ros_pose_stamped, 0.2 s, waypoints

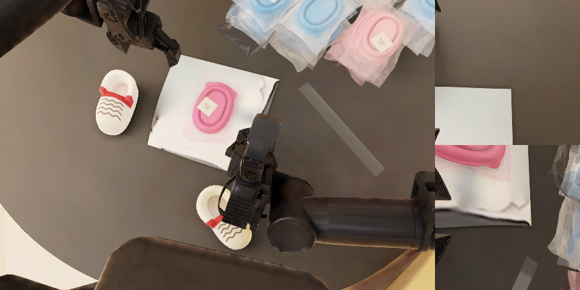R 354 -24 62, 63 -1 -78, -2 -100 0, 35. L 452 267 95, 0 0 -100, -1 -100 0, 103. Camera 164 12 824, 18 6 -98, 30 -95 0
right_pose: {position: {x: 0.3541, y: -0.0240, z: 0.0619}, orientation: {x: 0.943, y: -0.012, z: 0.334, w: 0.004}}
right_gripper: {position: 0.0347}
left_pose: {position: {x: 0.4521, y: 0.2665, z: 0.0945}, orientation: {x: -1.000, y: 0.003, z: -0.001, w: 0.002}}
left_gripper: {position: 0.1030}

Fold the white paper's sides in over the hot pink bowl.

right_pose: {position: {x: 0.3509, y: -0.0290, z: 0.0621}, orientation: {x: 0.941, y: -0.011, z: 0.338, w: 0.003}}
right_gripper: {position: 0.0337}
left_pose: {position: {x: 0.4508, y: 0.2643, z: 0.0916}, orientation: {x: -1.000, y: 0.003, z: 0.002, w: -0.001}}
